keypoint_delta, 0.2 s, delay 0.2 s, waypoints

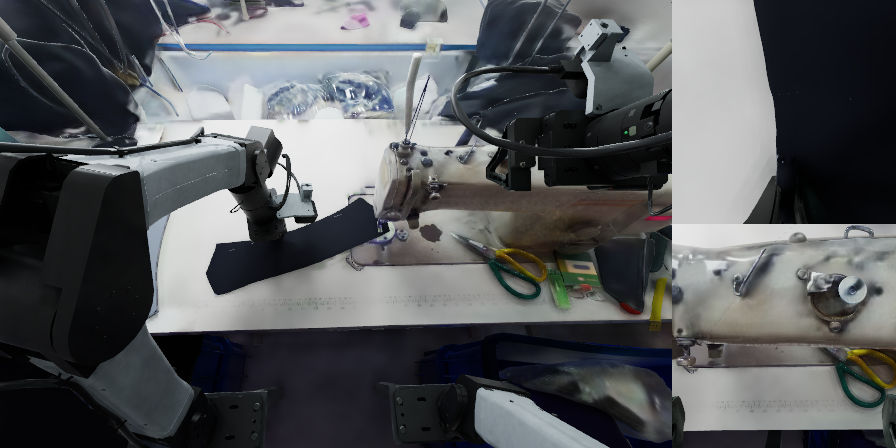R 242 254 212, -2 89 45, 100 1 3, 98. L -120 544 267, 9 100 0, 27 -3 -96, 9. Camera 561, 2 88 47, 100 -2 0

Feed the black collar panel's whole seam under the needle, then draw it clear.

L520490434498501527485498508
